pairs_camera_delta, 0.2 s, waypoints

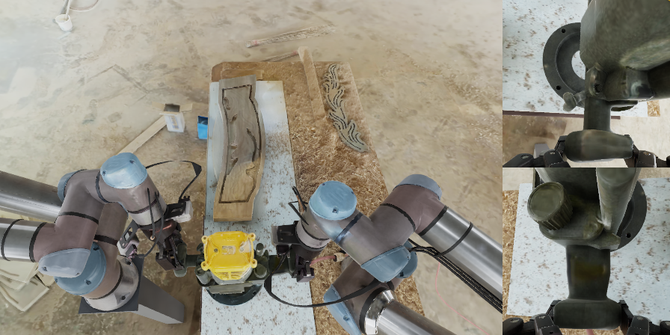R 112 245 802, -13 61 78, -6 -79 61, 63. L -185 231 801, 23 75 62, 7 62 -78, 61. Camera 990, 1 -51 -86

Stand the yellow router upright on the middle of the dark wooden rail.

R: position x=-2 y=-7 z=-12 rotation rx=+0.4 ry=-0.8 rz=+0.4 grip=-40 | L: position x=+3 y=-8 z=-14 rotation rx=-0.1 ry=+1.0 rz=-0.6 grip=-40
